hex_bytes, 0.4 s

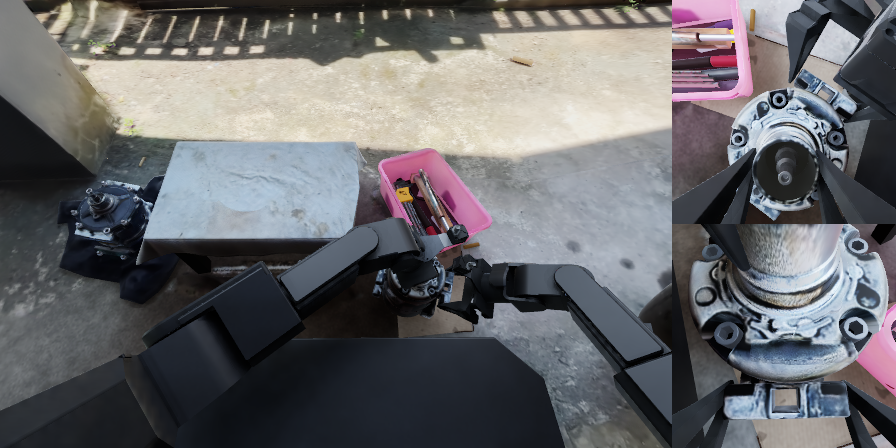R 241 639 201, -61 76 22, 34 1 94, 80. L 168 571 226, 44 89 12, 26 0 -97, 45. Base. Camera 783, 0 87 50, 100 0 0

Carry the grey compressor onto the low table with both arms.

7FE7F680180D7FA80798280B8067FB7F87FE80AFE8800800800
